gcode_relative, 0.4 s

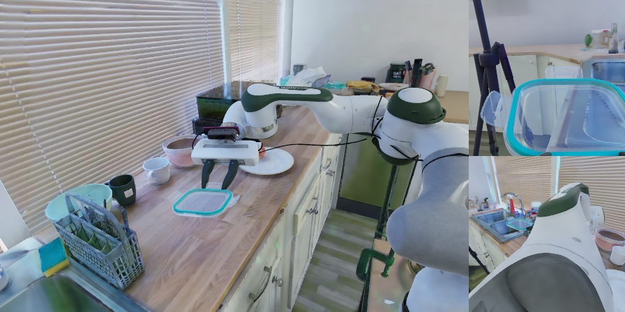R 529 4 433, -22 92 -33, 98 20 -8, 50. Camera 193 469 813, 44 -77 -46, -88 -47 -5

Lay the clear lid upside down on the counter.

G91 G1 X0.2 Y-0.3 Z0.3 A-10.2 B28.7 C-12.7 S44.2
